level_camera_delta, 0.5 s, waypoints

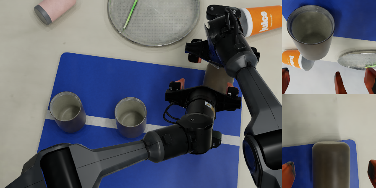R 194 876 441, 17 96 21, 96 -12 -23, 99. L 150 873 369, 21 68 70, -98 13 17, 99. Camera 993, 0 93 37, 100 0 0

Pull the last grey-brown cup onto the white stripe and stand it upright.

R500500500500500500501 L530516495506507503500
